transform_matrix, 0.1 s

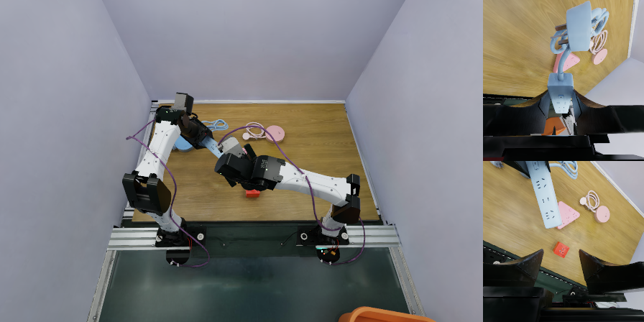R 203 49 253, 72 22 -65, 48 -84 25, 78. L 347 185 213, 36 -26 -90, 63 -64 44, 42. Camera -162 59 955, 49 -2 -87, -1 -100 1
right matrix: 0.490 0.485 0.725 0.203 0.500 -0.837 0.222 0.049 0.714 0.254 -0.652 0.253; gripper: 0.078
left matrix: 0.687 0.633 0.356 0.347 0.724 -0.639 -0.260 0.185 0.063 0.436 -0.898 0.213; gripper: 0.042

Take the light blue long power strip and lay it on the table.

right matrix: 0.318 0.552 0.771 0.224 0.567 -0.762 0.312 0.089 0.760 0.338 -0.555 0.272; gripper: 0.079
left matrix: 0.691 0.636 0.344 0.347 0.721 -0.643 -0.258 0.185 0.057 0.426 -0.903 0.208; gripper: 0.000
